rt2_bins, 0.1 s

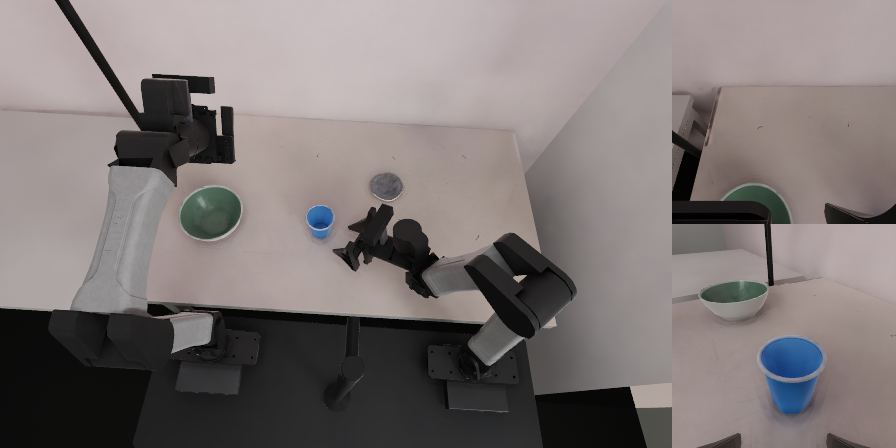R 264 12 41, 43 86 -26, 89 -45 -2, 73. L 336 291 272, 76 0 -65, 0 -100 0, 74. Camera -119 26 869, 46 1 -89, 6 -100 2

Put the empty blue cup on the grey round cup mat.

0 132 136 124 128 127 128 0 128 128 128 128 128 128 1
